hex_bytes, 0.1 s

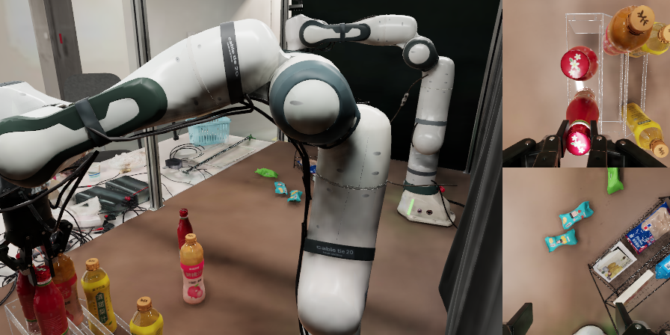R 232 319 1649, 17 98 -4, 47 -4 88, 88. L -394 438 597, 0 100 0, 65 1 76, 27. Camera 762, 0 35 94, 100 0 0

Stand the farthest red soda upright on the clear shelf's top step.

800800800800800800000800800800800800800EE5
